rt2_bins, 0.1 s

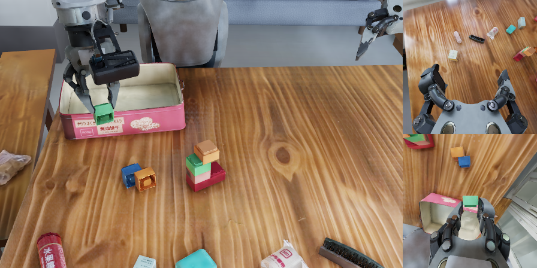R 400 -143 112, 24 9 -97, 39 -92 1, 32. L 457 343 215, 78 -22 -59, -29 -96 -2, 121. Camera 992 -11 524, -78 6 -63, 6 100 1

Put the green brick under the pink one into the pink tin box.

0 118 123 129 131 121 126 217 128 128 128 128 128 128 0
